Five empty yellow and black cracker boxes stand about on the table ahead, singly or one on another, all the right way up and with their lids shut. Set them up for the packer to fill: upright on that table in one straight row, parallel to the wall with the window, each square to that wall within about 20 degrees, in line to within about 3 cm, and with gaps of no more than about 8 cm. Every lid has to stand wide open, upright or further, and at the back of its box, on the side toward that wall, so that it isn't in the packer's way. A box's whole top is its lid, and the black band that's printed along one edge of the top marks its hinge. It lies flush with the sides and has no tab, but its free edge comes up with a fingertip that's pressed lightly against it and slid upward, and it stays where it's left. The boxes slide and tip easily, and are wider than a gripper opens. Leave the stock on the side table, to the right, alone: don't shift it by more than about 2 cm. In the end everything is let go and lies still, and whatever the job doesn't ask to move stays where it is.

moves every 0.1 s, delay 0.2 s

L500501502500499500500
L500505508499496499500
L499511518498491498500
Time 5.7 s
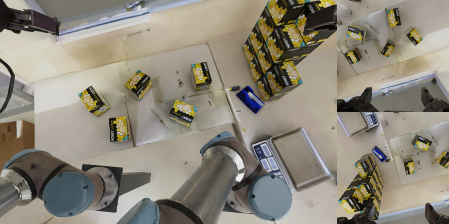C572 R584591327501589546400498508088 L420590331503588547401498510088

L497520531497486496500
L494530544495479495500
L490542556494473494500
L485555566493467492500
L478568573493461491500
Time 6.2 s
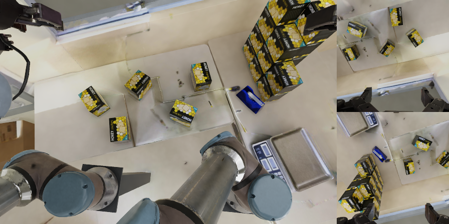C572 R584591327501589546400498508088 L419593336501589546400500502088

L470583578492456491500
L461598580492452490500
L467580561494462493500
L459592558494460493500
L451605554494457493500
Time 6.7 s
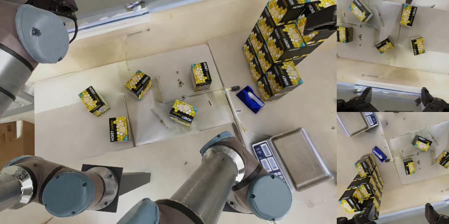C572 R584591327501589546400498508088 L413616359492593536409508460088

L459586541495465494500
L450603539495460494500
L441619532495455494500
L451598524496464495500
L442615517495459495500
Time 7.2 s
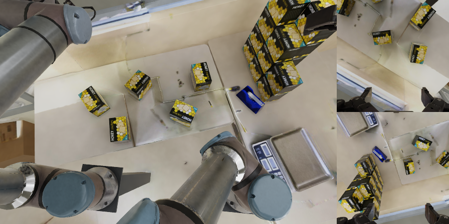C572 R584591327501589546400498508088 L400644374486596526433510427088

L435629508495455496500
L447605503496464497500
L441620494496459497500
L437629482496457497500
L450604483497465498500
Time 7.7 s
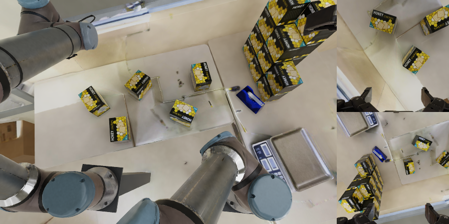C572 R584591327501589546400498508088 L383679379482597514470508405088

L446615472496462498500
L446620462496460499500
L457595467497469499500
L457602458496466500500
L459602451496466500500
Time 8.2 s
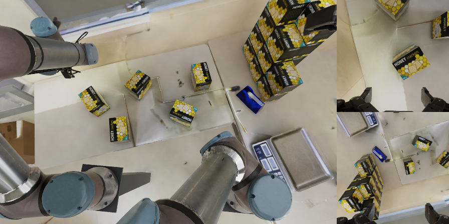C572 R584591327501589546400498508088 L367713373481598502510504401088

L461604444496465500500
L464601441496466501500
L470589443497470501500
L476573450497475501500
L483553462498482501500
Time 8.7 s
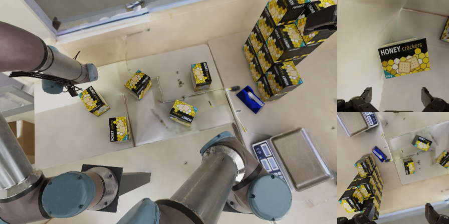C572 R584591327501589546400498508088 L356741361482598493541500409088

L489534475499488501500
L494520486500493500500
L497510493500496500500
L498505497
L499503498
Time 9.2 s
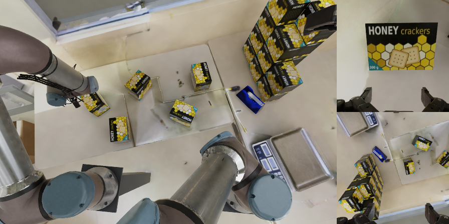C572 R584591327501589546400498508088 L350759348484598487559499419088

hold
hold
hold
hold
hold
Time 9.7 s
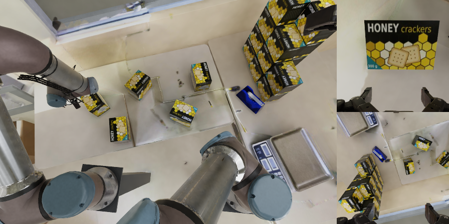C572 R584591327501589546400498508088 L350760347484598487560499420088

hold
L501504500500501500460
L501509499500501500460
L501514498500500500460
L502517498
L502519498500500499461
L502520498500500499477
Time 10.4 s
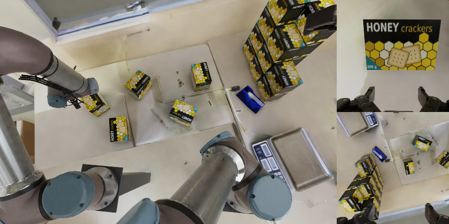C572 R584591327501589546400498508088 L350761347484598487560499420079

L502519498500500499492
L502518498500500499492
L501515498
L501513498
L501511498
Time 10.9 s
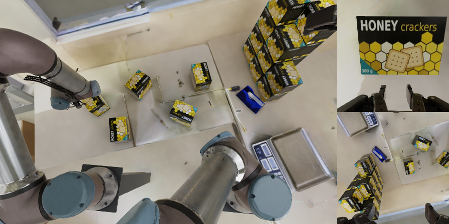C572 R584591327501589546400498508088 L350767347485598487560498420040

L501510498
L501512498
L501514498
L501516498
L502518498
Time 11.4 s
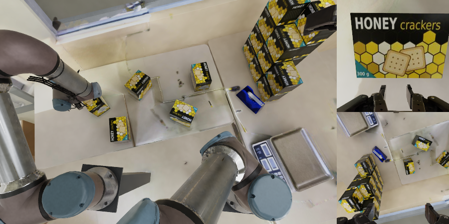C572 R584591327501589546400498508088 L351771346485598487560498420040

L505515501
L509511504
L511504507
L513499509
L512493509
